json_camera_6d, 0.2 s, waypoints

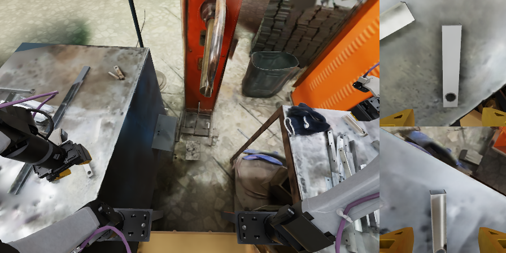R 598 -51 546, 10 27 96, 90 -43 3, 47. L -342 118 477, 0 45 89, 81 -53 26, 46. Camera 539, -1 -45 -89
{"right": {"position": [0.598, -0.051, 0.546], "rotation": [-0.418, -0.862, 0.286, 0.903, -0.429, 0.027], "gripper": 0.047}, "left": {"position": [-0.342, 0.118, 0.477], "rotation": [-0.590, -0.722, 0.362, 0.807, -0.529, 0.263], "gripper": 0.046}}

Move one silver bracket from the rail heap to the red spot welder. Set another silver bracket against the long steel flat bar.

{"right": {"position": [0.597, -0.045, 0.559], "rotation": [-0.413, -0.863, 0.291, 0.905, -0.425, 0.024], "gripper": 0.046}, "left": {"position": [-0.340, 0.122, 0.490], "rotation": [-0.593, -0.717, 0.368, 0.805, -0.533, 0.259], "gripper": 0.046}}
